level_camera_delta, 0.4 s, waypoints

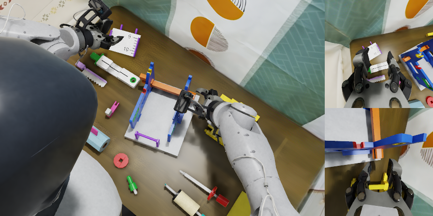R 125 1017 393, -34 74 58, 37 -46 81, 46. L -156 903 582, 62 57 54, 66 0 -75, 47. Camera 1105, 0 94 33, 100 0 0

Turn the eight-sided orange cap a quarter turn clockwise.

R491502488521510475499 L500500500500500500501
